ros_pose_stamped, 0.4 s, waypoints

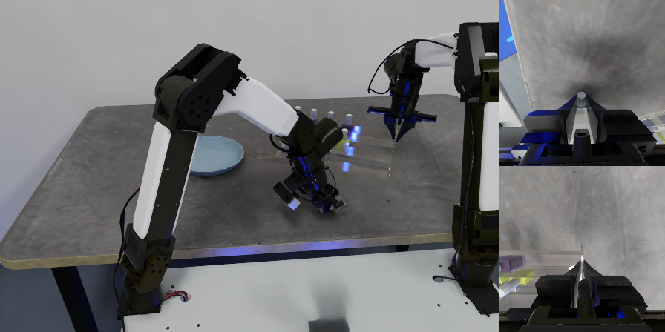R 417 -314 79, 17 -8 -98, -46 -89 0, 4. L 221 -76 16, 13 -36 -93, 94 34 0, 15. Camera -478 156 581, 84 -7 -53, -9 -100 -1
right_pose: {position: {x: 0.4166, y: -0.3141, z: 0.0789}, orientation: {x: 0.967, y: -0.235, z: 0.092, w: 0.021}}
right_gripper: {position: 0.0039}
left_pose: {position: {x: 0.2209, y: -0.0761, z: 0.0161}, orientation: {x: 0.562, y: 0.804, z: -0.112, w: 0.158}}
left_gripper: {position: 0.0150}

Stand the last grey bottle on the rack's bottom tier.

right_pose: {position: {x: 0.4161, y: -0.3142, z: 0.0792}, orientation: {x: 0.967, y: -0.239, z: 0.088, w: 0.020}}
right_gripper: {position: 0.0000}
left_pose: {position: {x: 0.2345, y: -0.0813, z: 0.0601}, orientation: {x: 0.624, y: 0.753, z: -0.087, w: 0.192}}
left_gripper: {position: 0.0000}
